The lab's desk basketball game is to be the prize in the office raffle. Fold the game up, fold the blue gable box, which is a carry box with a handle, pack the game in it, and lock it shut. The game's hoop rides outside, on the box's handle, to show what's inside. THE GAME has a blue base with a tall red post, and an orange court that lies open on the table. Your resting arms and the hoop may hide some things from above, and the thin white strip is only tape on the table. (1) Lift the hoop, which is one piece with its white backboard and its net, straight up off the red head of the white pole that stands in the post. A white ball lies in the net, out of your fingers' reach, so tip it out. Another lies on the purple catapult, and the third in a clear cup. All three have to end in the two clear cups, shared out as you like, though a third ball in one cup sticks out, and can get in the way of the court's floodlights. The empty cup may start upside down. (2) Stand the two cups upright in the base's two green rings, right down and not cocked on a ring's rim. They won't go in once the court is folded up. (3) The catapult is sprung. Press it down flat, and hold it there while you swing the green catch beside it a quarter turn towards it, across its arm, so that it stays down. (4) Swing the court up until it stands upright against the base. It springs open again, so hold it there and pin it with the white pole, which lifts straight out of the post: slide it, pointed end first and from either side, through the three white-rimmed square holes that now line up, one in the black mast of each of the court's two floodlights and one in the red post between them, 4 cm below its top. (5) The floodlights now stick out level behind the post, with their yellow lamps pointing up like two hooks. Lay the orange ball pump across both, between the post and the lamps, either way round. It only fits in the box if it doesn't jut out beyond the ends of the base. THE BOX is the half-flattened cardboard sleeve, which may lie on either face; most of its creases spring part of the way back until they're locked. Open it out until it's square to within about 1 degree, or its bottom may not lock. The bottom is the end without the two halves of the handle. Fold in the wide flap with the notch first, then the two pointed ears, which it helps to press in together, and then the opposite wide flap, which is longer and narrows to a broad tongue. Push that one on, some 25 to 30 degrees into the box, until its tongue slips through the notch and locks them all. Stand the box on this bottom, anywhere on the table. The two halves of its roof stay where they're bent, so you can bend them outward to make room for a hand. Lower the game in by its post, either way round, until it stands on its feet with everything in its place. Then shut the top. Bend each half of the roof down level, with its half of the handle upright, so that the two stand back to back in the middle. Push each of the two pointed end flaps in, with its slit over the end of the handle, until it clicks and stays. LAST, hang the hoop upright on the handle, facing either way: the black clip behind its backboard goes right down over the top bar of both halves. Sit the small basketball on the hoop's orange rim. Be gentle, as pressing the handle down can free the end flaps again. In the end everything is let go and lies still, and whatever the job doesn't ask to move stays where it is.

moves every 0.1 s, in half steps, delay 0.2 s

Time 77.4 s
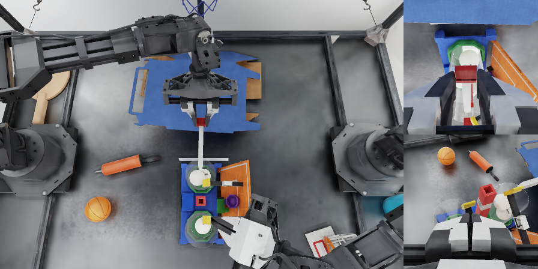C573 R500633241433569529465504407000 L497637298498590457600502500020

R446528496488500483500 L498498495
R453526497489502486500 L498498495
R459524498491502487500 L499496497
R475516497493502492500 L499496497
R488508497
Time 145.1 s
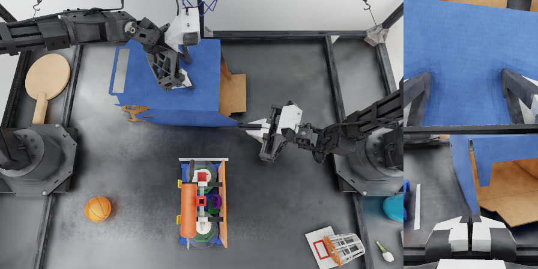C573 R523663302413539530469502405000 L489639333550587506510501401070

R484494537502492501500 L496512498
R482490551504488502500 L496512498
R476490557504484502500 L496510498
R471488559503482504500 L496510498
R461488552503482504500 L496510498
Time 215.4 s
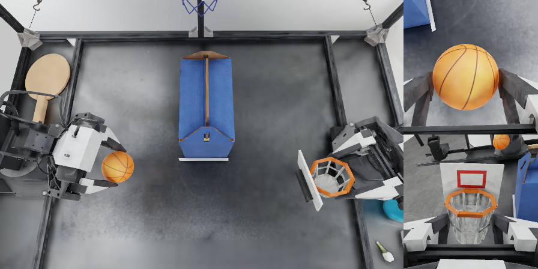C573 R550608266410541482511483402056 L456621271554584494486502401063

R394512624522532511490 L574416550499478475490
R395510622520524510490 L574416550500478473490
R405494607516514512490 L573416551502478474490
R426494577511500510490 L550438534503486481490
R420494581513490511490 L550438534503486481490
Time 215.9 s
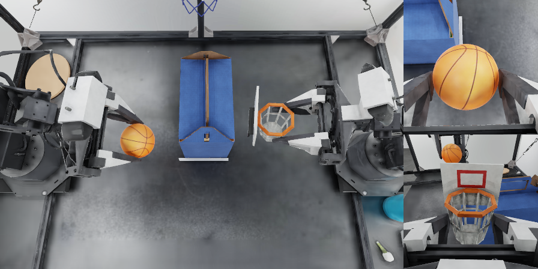C573 R527611293406531511487498401056 L471605282567574504505502400063

R417490588513480515490 L558428540502482479490
R415482596510474520490 L569416550503478475490
R447482563504482515490 L549438535503486481490
R475488528500490509490 L526462515503494490490
R487490503498496504490 L513476506501498494490
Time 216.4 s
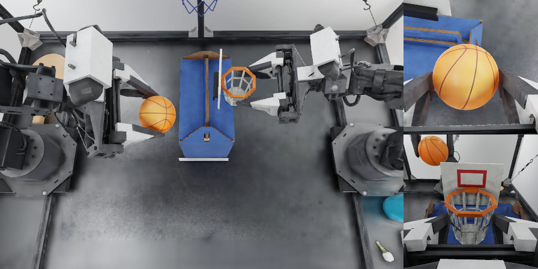C573 R514610309403522502499504400056 L480595288574566513517501401063

R491490505 L510480503
R493490505 L509482500
R493490505 L509482500
R496494505 L506486501
R496494503 L504490500
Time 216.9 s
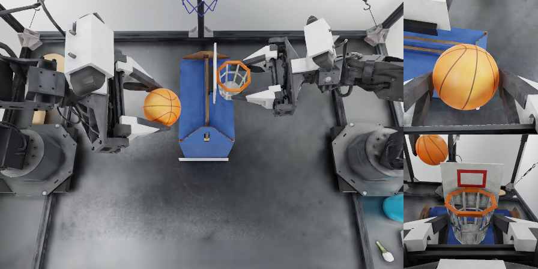C573 R513609309402521500501504400056 L481594289575565514517501402063

L502494501
hold
hold
hold
hold
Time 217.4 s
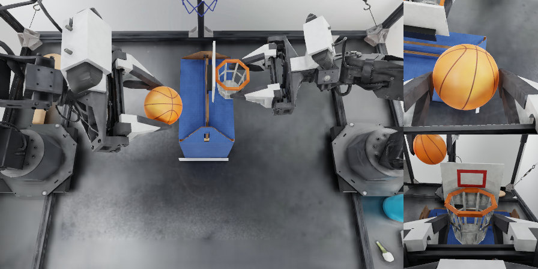C573 R512609310402521500500504400056 L481592289575564514517501402063

R499510502
R495518502497498501490
R494518499
R496516498
R498514499501498498490
R499514497
R501508498
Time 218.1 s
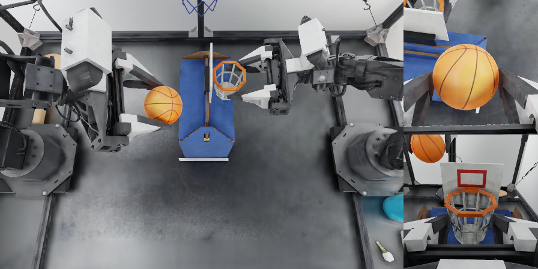C573 R511611310402520499501502400056 L481592289575564514518501402063

R503506499
R503504499
R503504499
R503504499
R503504499
R501504498
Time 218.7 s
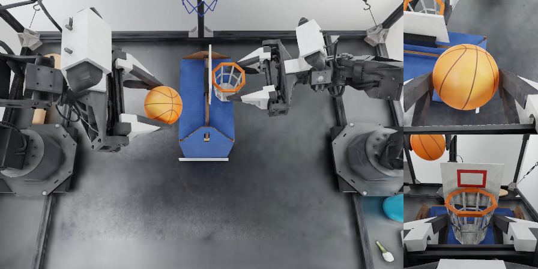C573 R511612310402520499502502400056 L481592289575564514518501402063

R501504498
R503504499
R503504499
R501504498
hold
hold
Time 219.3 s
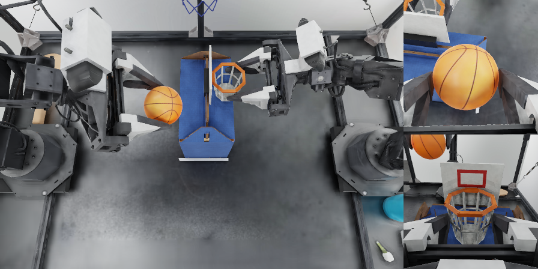C573 R511612310402521498502503400056 L481592289575564514518501402063

hold
R502506501
R502512501
R500514500
R500514500
R500514500
R500516500
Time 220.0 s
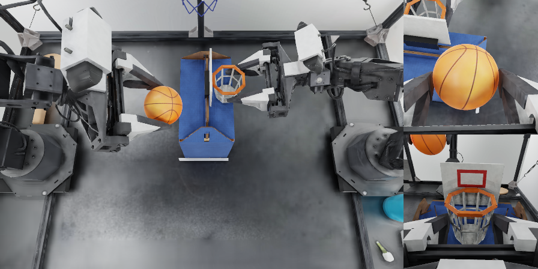C573 R511615310402521498502503400056 L481592289575564514518501402063

R497516501
R500514500
R500508500
R500504500
hold
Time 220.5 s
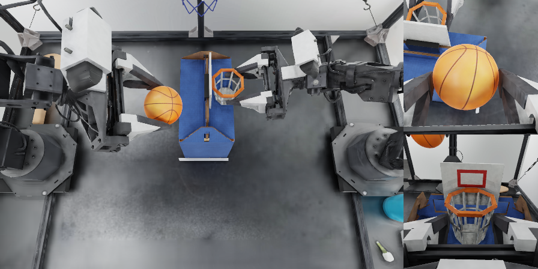C573 R511617310402521499502502400056 L481592289575564514518501402063

hold
R501502498500498500526
R501502498500498500526
R525496499498498499518 L522498515499504506490
R550492502 L541496529500506513490
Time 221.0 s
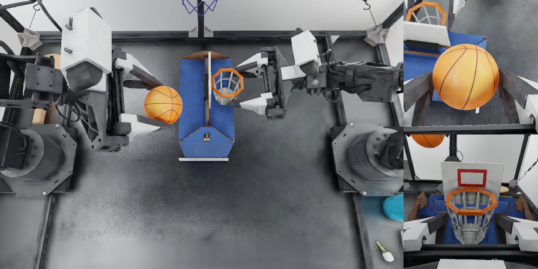C573 R511618310402521498503502400078 L481592289575564514518501402063

R576482504 L552496543497506519490
R588478503 L552496543497506521490
R595478502 L553494542495508520490
R596482500 L554496540494508522490
R561490499 L554498540495508520490
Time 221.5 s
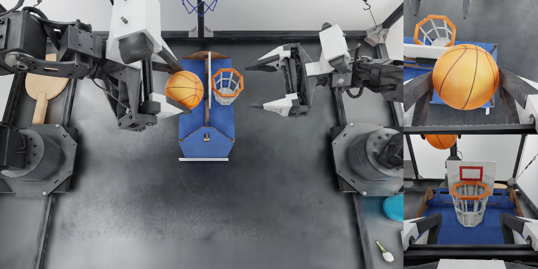C573 R527615311402520498503501400080 L492591297567573510511504401063

R527498495 L552500539495508520490
R505502494 L550504538496508518490
L549506537496508518490
L545506535496508518490
L542506532497508516490
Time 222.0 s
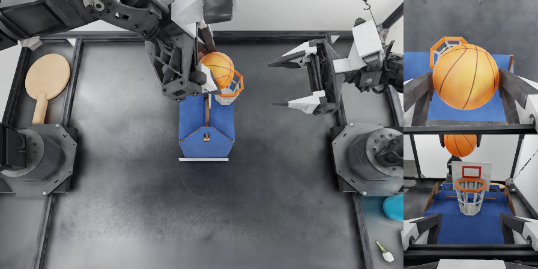C573 R534613311402520497503503400080 L507593308554584504504502400063

L524500519497506510490
L506492505
L497488496
L495486493
L494488495
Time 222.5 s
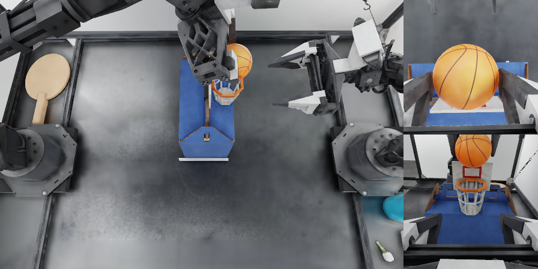C573 R534613311402520497503502400080 L512595312548588502502502400063

L494488495
L495488496
L495488497
L496488498
L496490498
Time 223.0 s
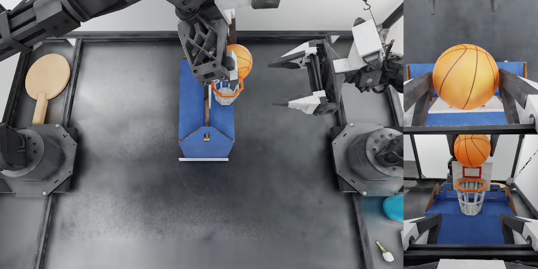C573 R534613311402520497503502400080 L511595311548588501501501400063

L498492499
L498494499
hold
hold
hold
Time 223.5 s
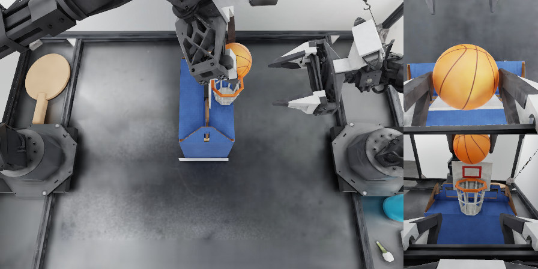C573 R534613311402520497503502400080 L511594311548587502501501400063

hold
L497518501501500512490
L496534500499498524490
L497548501499498533490
L498562499498500537490
L501558494499500529490
L501556494499500520490
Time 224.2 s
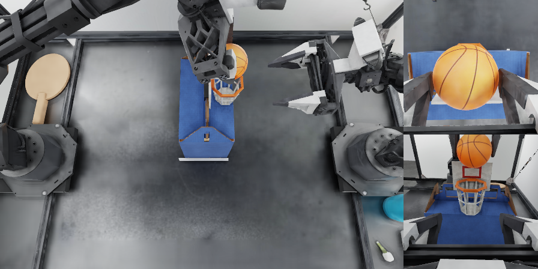C573 R534613311402520497503502400080 L510598312535594502502501400063

L503544495500500513490
L503540495499500511490
L503538495500500509490
L504538493498500508490
L504534493498500508490
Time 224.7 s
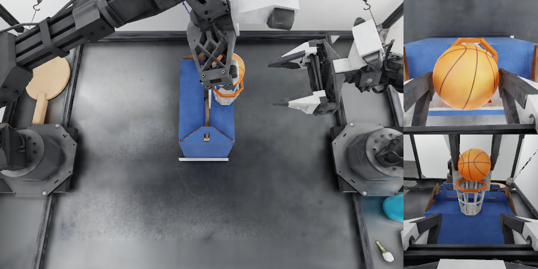C573 R534613311402520497503502400080 L509603312528596502502502400063

L502528492498500508490
L502526492499500506490
L501524494499500506490
L504524493499500506514
L504520493500500504505
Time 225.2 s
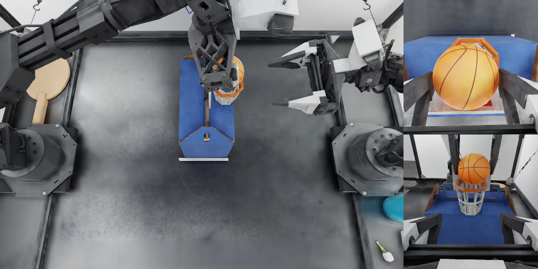C573 R534613311402520497503502400080 L509604312527596502502502400063

L501518494
L502510496
L500506500
hold
hold
